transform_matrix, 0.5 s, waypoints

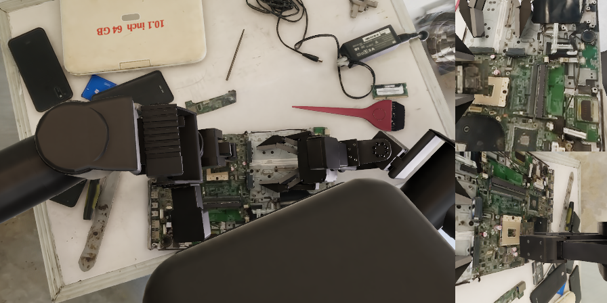R 239 -90 28, 31 78 -55, 95 -31 9, 56. L 281 -13 72, 0 -32 -95, 28 91 -31, 37. Camera 153 19 758, 18 -7 -98, -37 -93 0
right matrix: 0.105 0.945 0.309 0.239 0.547 -0.314 0.776 -0.090 0.830 0.088 -0.550 0.028; gripper: 0.056
left matrix: -0.959 0.282 -0.004 0.281 0.269 0.908 -0.321 -0.013 -0.087 -0.309 -0.947 0.072; gripper: 0.037

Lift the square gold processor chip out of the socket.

right matrix: 0.128 0.942 0.311 0.239 0.559 -0.327 0.762 -0.094 0.819 0.077 -0.568 0.021; gripper: 0.054
left matrix: -0.981 0.191 -0.038 0.281 0.170 0.739 -0.652 -0.010 -0.097 -0.646 -0.757 0.092; gripper: 0.030
